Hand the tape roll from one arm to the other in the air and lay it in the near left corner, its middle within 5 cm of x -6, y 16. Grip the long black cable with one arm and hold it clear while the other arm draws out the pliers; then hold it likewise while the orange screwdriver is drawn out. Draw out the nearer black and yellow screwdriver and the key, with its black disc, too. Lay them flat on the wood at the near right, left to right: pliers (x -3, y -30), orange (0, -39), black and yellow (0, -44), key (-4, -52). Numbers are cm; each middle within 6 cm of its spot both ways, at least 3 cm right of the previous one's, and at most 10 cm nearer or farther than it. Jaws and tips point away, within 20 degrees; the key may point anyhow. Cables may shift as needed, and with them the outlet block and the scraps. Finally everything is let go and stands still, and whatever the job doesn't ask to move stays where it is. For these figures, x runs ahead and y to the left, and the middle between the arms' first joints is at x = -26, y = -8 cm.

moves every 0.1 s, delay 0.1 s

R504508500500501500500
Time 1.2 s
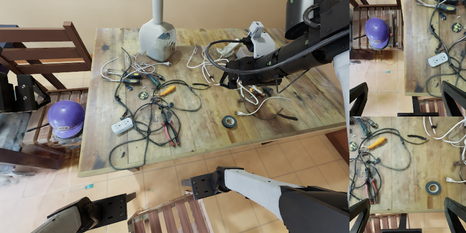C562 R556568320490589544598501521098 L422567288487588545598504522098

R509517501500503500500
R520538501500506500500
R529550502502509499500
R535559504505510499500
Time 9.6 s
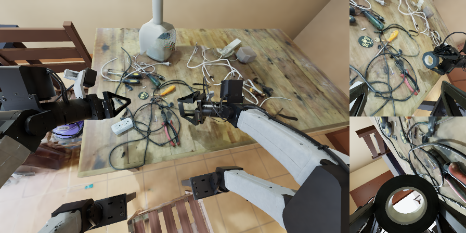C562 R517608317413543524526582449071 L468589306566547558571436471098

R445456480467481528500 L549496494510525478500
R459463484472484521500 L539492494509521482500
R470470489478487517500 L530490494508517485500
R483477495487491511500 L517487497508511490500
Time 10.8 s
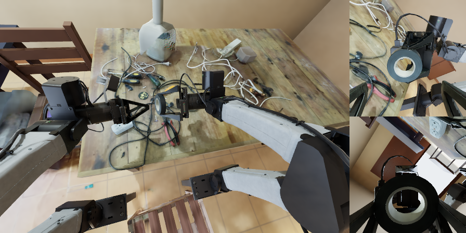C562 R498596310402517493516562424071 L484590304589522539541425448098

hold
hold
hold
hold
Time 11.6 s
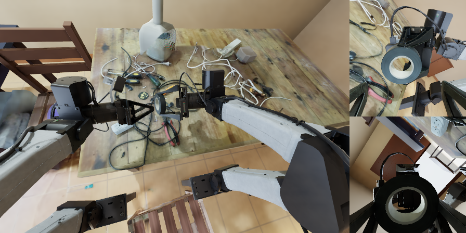C562 R498595310402516492517563424071 L489591304591522535539425446098

L508503513500495500500
L506502512500494500500
L505503511500495500500
L507504510499495500500
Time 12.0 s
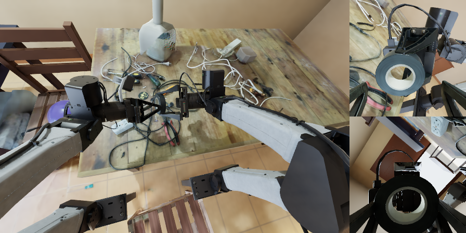C562 R498595310402516492517563424071 L494592306591522535539426446098

L506504510499496500500
L506503510499496500500
L503502509500496500500
L503501509500496500500
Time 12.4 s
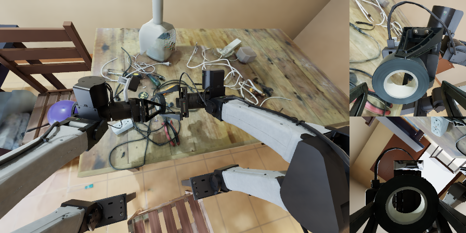C562 R498595310402516492517563424071 L497593307591522535539425446098

L504500509500496499500
L503500508500496499500
L501499508500496500495
L498498507500496500495
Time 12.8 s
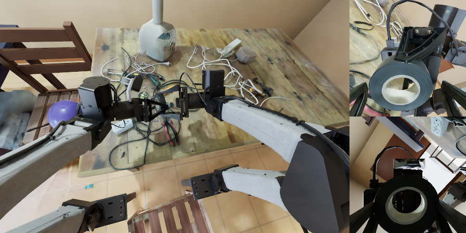C562 R498595310402516492517563424071 L499594308591522535539425446097

L498499506500496500492
L498499506500496500492
L498499506500496500492
L498499505500497500492
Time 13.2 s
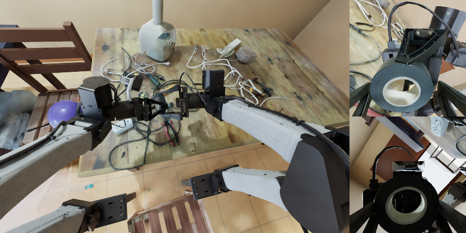C562 R498595310402516492516563424071 L498594309590522537540425447087

L499499503500498500492
L499500501500499500492
L500500501500500500492
L500500500500500500492
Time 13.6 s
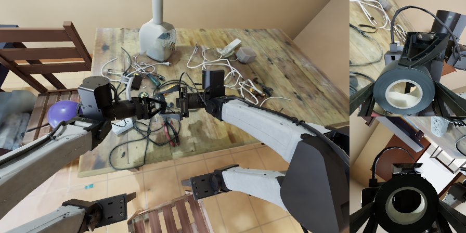C562 R498595310402516492516563424071 L498594310590522539541425448075

L500500500500500500492
L500500500500500500492
L500500499500500500492
L500500499500500500492
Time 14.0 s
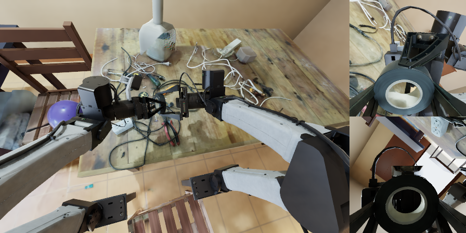C562 R498595310402516492516563424071 L498594310589522539541425448067

L500500499500501500495
L500500499500500500506
hold
hold
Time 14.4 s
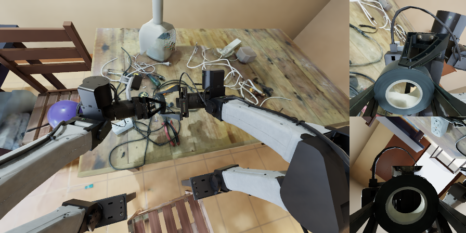C562 R498595310402516492516563424071 L498594310589522539541425448067

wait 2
R500500500500500500521
R500500500500500500521
R500500500500500500513
hold
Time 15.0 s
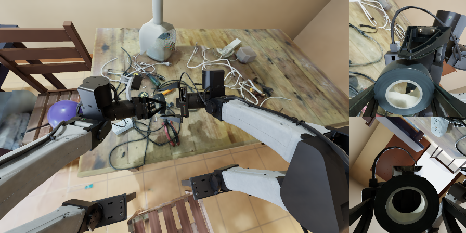C562 R498595310402516492516563424090 L498594310589522539541425448067

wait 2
R514499502501500500506 L486498495
R529498504501500499506 L472496490500499502500
R538497505 L464495485
R533501501507498497500 L461504486499495508500
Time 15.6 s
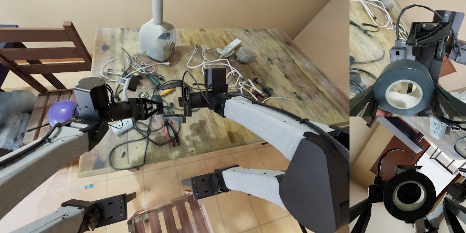C562 R502594312402518494516564425095 L494594309588523541543425449067

R523507490511496494500 L466517486497492513500
R515510484516495491500 L468531486494490518500
R513511487520496489500 L465537488492487521500
R513510493523497488500 L461540488491486523500
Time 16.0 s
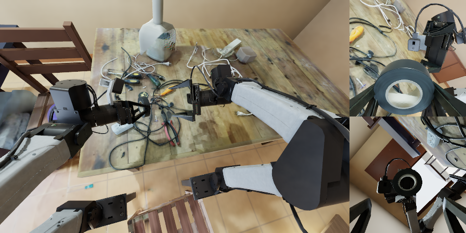C562 R509596313403524494522571433095 L483595306581533548555430454067

R514508497525498487500 L459540487491487525500
R514506499526497486496 L459539483490489526500
R514506500526497486500 L459539481488491526500
R515508500525497485500 L459537478487493527500
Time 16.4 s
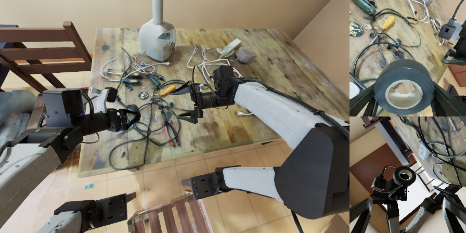C562 R512599312407536497533581452094 L473605302565553555575442467067

R515507501525497485500 L458535476486495527500
R513505500518498489500 L470522481490497520500
R513507500518497488500 L470518481490499520500
R514509500518497487500 L468515480490500521500
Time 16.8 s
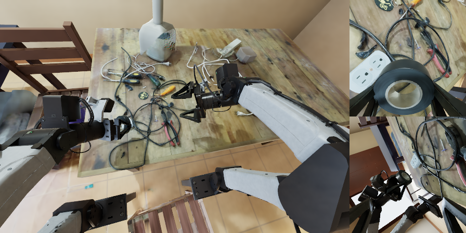C562 R514600313412547503544585472092 L463615296547573549588457478067

R516509500521496485495 L462516476487501523500
R517509499522495484495 L460517473485502524500
R518510499522494483495 L461517469483504523500
R518513499521494483500 L463518466481506522500
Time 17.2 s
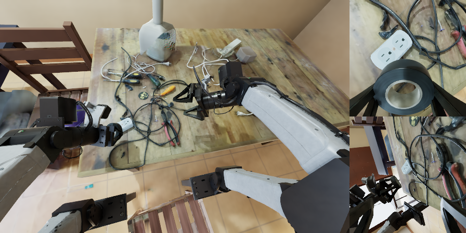C562 R518601314418557510556582492088 L454621290531586541595475482067

R519513498520494482500 L464518464479507521500
R519513498520493482500 L464515463478509520500
R520511499520493481500 L465513463477510519500
R520511500520492481500 L467511462477510518500
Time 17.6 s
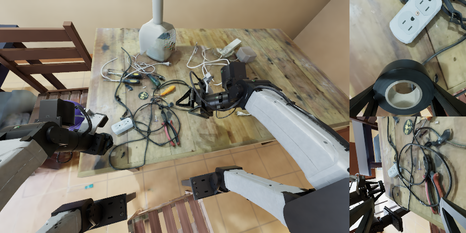C562 R522603314427566517568572512087 L444626282514596524597491479067

R521511500520492480495 L473513466480509514500
R520511500519492480495 L477514470482508511500
R520510500519492479494 L484518478487506507500
R519509500518491480500 L490523482489504504500
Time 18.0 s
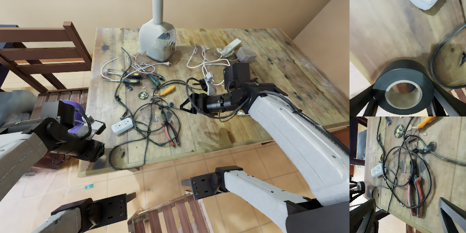C562 R527604315438574525578555530082 L437630275501600509596501472067

R515507501514493484500 L495519485492502502500
R516507501514493484500 L496516489494501501500
R517508501514493483500 L497514493496500501500
R518507501515492481500 L498512493496500500500
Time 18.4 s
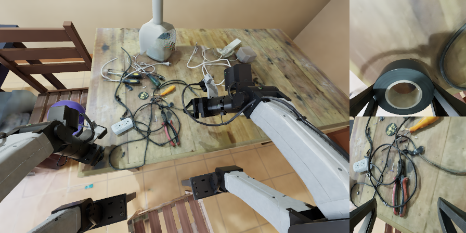C562 R530605315447579531582538543080 L436636273499600504595503470067

R517505502514492482500 L499510491495500499500
R516504502513493484500 L499506492496500499500
R515505502512494485495 L499505491496500499500
R514505501511494485495 L499505489495500499500
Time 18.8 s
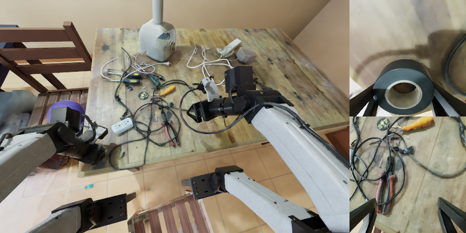C562 R534606315457583537583519553079 L435638274498600505595503469067

R514504502511494485500 L500504489494500499500
R512503502509496488500 L500503489494500499500
R509503501506498492500 L500503489494499499500
R506502501504499495500 L500503489494499499500
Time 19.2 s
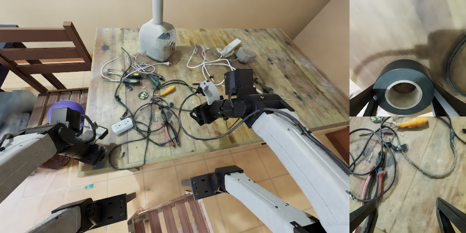C562 R537607315465584542581504559077 L435638274498600505595503469067

R504502501503500497500 L499502491495499499500
R503502500 L499502492496499499500
R503502500 L500502492496500499526
R502501499 L501502492496500500526
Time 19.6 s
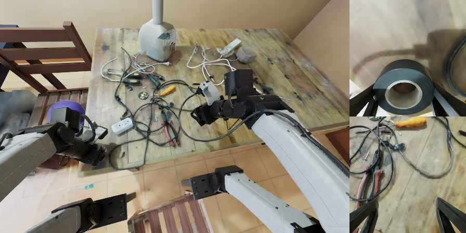C562 R538607316467584543580501560077 L435638273499600504595502470071

L501501495498500500516
hold
hold
hold
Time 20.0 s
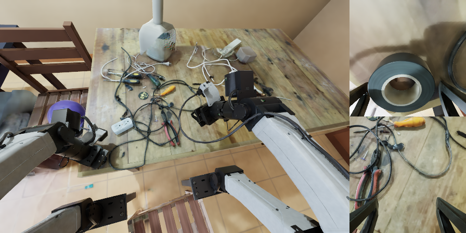C562 R538607316468584544580499559077 L435639271499600500595501470092

L501499502
L501498502
L500498503
L500499503
L500499502
L500500502
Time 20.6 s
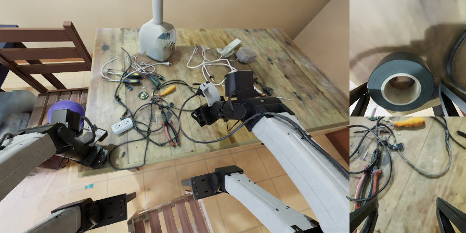C562 R538607316468584544580499559077 L435639271498600501595502470092

hold
hold
hold
hold
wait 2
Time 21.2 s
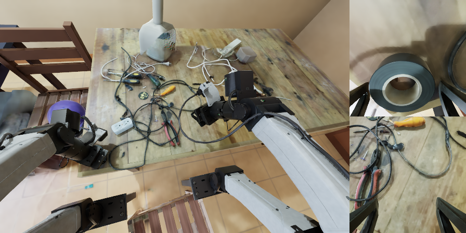C562 R538607316468584544580499559076 L435639272498600501595502470092

hold
L501493500
L501485500
L500465499
L500447500
L507441508500496499500
L515445510499492498500
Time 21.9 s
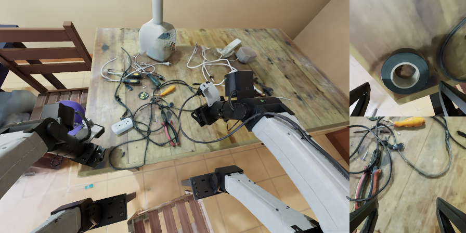C562 R538607316468584544580499559076 L434629273497600505595504470092

L533467521498482496495
L546484532499472494495
L554497545500464493492
L554500553503457493492
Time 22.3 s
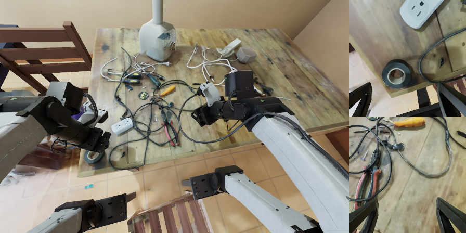C562 R538607316468584544580499559076 L445618282499600506598502481086

L553498561506454494492
L553496566509452495492
L553496568509452495492
L552497568509452495492
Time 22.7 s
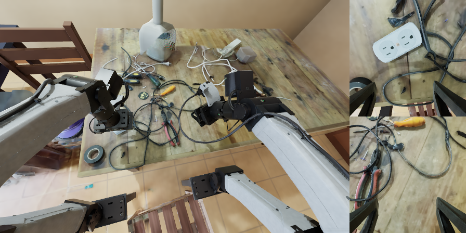C562 R538607316468584544580499559076 L463619298501600508598497518074

L550498567509453496492
L549499566509453497492
L545499561508456497492
L540500556507459498492
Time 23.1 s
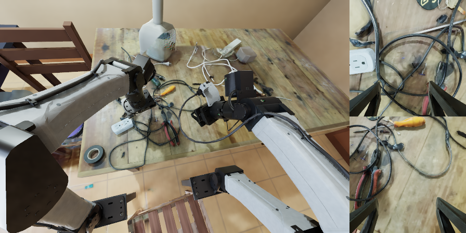C562 R538607316468584544580499559076 L482618319501599517583490554063

L530501543505465499492
L522502533503470500492
L512504520501477502492
L506505513500483503493
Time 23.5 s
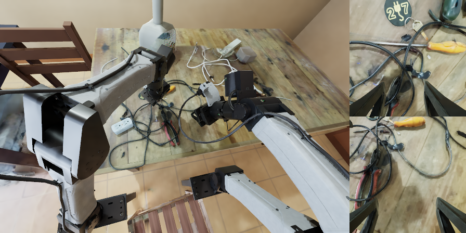C562 R538607316468584544580499559076 L495617334500597524562481576051

L499506505499489504500
L496506502498493504500
L495505501498496504500
L496505502499497504500
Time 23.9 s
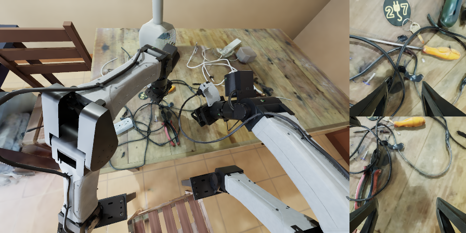C562 R538607316468584544580499559076 L497617336498597524554481582046

L496506502499498504500
L496506502499498504500
L497505502499499503500
L499503501
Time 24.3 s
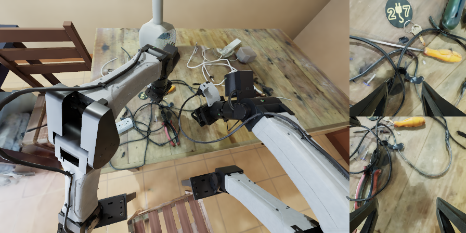C562 R538607316468584544580499559076 L496618336496597523553482583046

hold
hold
hold
hold
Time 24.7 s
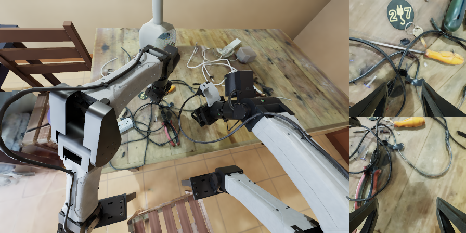C562 R538607316468584544580499559076 L496619337494597523553483583046

hold
L500515499500500500495
L499530498500500500495
L498543497499500500492
L499542499500500499492
L502534505503500498492
